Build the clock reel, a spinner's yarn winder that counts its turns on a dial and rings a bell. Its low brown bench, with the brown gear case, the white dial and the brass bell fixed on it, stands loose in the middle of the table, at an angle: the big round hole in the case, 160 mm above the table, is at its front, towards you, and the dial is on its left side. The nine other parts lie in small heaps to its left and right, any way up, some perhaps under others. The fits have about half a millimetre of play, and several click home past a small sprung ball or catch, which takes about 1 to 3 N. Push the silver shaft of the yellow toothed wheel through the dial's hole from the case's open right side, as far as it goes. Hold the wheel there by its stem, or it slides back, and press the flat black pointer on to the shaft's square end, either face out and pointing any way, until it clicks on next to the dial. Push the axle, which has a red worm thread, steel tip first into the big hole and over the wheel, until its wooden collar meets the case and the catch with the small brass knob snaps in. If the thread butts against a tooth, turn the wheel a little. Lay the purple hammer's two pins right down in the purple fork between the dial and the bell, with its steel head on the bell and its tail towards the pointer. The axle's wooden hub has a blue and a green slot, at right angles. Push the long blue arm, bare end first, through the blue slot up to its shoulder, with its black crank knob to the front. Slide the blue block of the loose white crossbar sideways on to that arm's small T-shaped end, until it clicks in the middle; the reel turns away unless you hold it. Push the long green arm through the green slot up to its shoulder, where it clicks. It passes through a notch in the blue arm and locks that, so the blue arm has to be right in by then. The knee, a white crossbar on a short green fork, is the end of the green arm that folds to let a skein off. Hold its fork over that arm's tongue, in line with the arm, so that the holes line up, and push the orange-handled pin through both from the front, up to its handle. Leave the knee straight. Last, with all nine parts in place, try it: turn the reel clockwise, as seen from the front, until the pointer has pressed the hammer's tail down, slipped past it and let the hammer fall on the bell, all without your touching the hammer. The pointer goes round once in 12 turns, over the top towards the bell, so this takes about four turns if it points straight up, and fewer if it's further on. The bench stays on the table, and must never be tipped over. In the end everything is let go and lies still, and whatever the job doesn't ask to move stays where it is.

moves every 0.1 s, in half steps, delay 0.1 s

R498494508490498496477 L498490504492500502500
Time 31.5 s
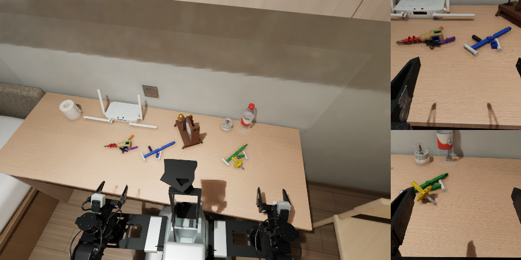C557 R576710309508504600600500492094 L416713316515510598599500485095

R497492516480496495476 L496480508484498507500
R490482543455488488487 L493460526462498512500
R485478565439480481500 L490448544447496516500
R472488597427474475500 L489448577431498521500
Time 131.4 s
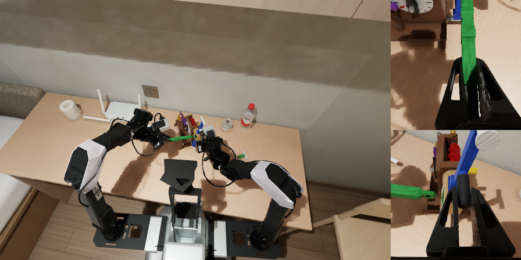C557 R507702370472534590595498530012 L472705364569568523532500405013

L510504506
L512502505
L514502505
L514504505
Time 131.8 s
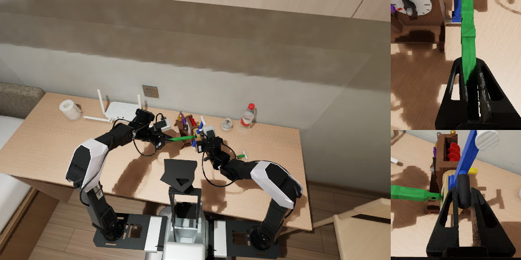C557 R507702370472534590595498530012 L474706364570568522532498405013

L516504505
L514504505
L516504505
L516504507
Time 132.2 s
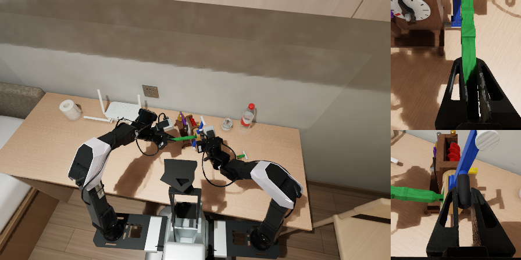C557 R507702370472534590595498530012 L476707365570568522532498405013

L516504505
L514504505
L516504505
L514504507
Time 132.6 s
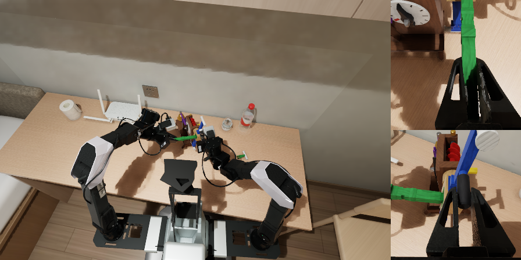C557 R507702370472534590595498530012 L478708366570568522532498405013

L516504507
L516504505
L516504505
L514504505
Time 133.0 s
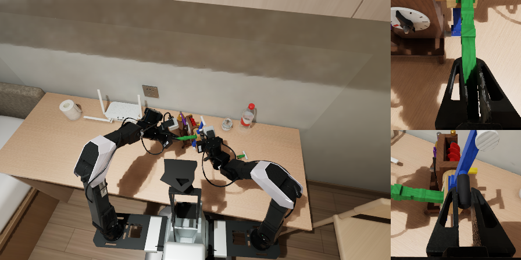C557 R507702370472534590595498530012 L481708367570568522532498405013

L516504505
L516504505
L518504505
L518504505
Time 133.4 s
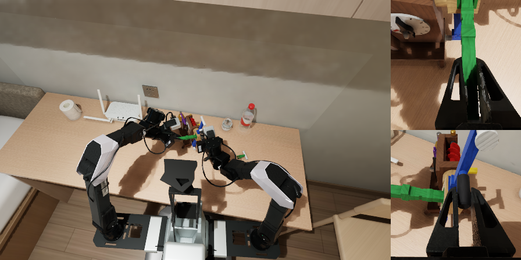C557 R507702370472534590595498530012 L483709368570568523532498405013

L516504505
L516506505
L518506505
L518504505
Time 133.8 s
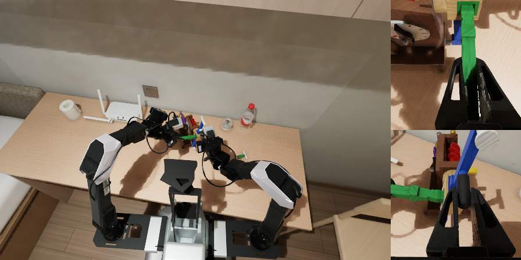C557 R507702370472534590595498530012 L486709369570568523532498405013

L518504505
L518506505
L516506505
L516506505
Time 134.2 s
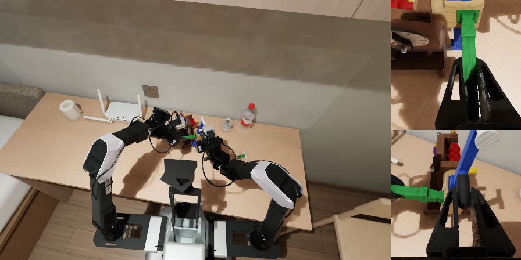C557 R507702370472534590595498530012 L488710370570568523532498405013

L518504505
L516504505
L516506503
L514508501500500502490
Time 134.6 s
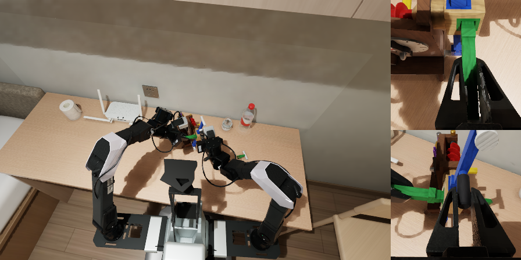C557 R507702370472534590595498530012 L490710370570568523532498405013

L514508503
L514506503
L510504502
L506504500
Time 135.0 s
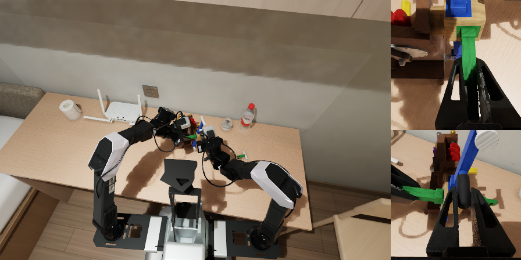C557 R507702370472534590595498530012 L492711371570568523532499405013

L502504500
L502504500
L502504500
L502504500
hold
L502504500
hold
R500500500500500500540 L500500500500500500540
R500500500500500500540 L500498502500500500540
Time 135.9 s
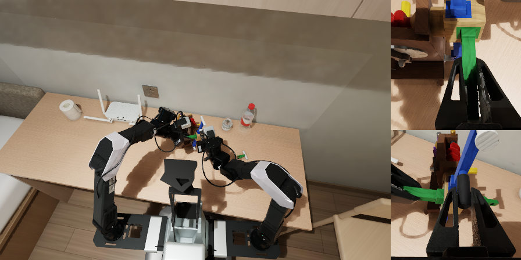C557 R507702370472534590595498530020 L493711371569568523532499405021

R500500500500500500540 L498498502502500500540
R500498500500500500533 L496492502502498500528
R502496494500500500519 L490486500502498500514
R504494490500500500508 L486480499502500498505
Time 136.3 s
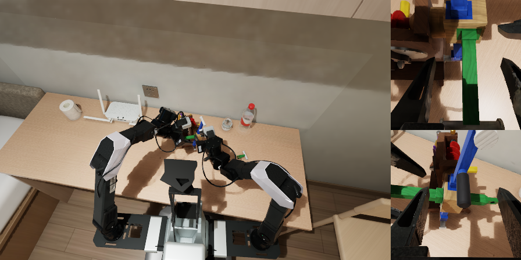C557 R507703370472535590595498531072 L493712371569569523532499405068

R511492475 L474468495
R518486465500500500500 L463456490
R542500462490498490500 L452446490
R560516465481498483500 L445440488504496500500
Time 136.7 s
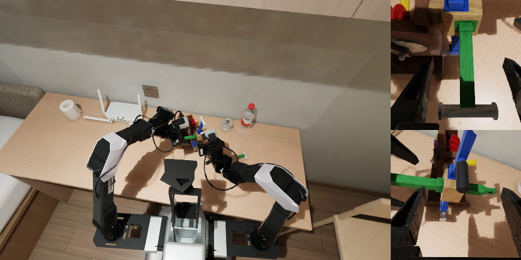C557 R511703364472539588595496532073 L488708369569569521531498405068

R581540480475498477500 L428446497504490504500
R594556494469500475500 L416454504504484506500
R601570513469506477500 L401486527499476514500
R599572530471508481500 L394512545495472520500
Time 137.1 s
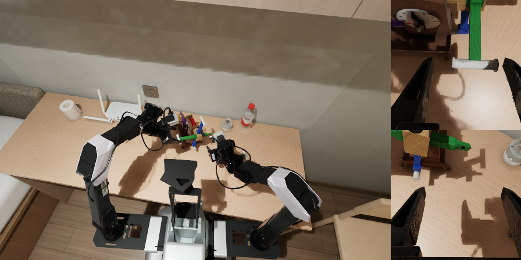C557 R527714361478560577593488536073 L474703370563573527540500408068

R600574536471510485500 L391544563491470522500
R604582533469512485500 L391568569487468523500
R607576527470514491500 L385580565483468523500
R609574519470514495500 L380582557481470523500
